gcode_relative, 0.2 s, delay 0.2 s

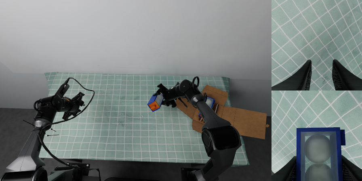R 385 -123 143, 17 52 -84, -61 -61 -50, 52. L 299 285 192, 34 -10 -93, 79 -52 34, 29. Camera -7 -4 911, 50 1 -87, 3 -100 0

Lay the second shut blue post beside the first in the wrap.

T1 G91 G1 X0.6 Y-27.7 Z5.4 A-2.5 B-2.7 C0.7 S10.4
T2 G91 G1 X2.1 Y4.4 Z-1.1 A2.9 B-1.2 C-3.6 S29.8
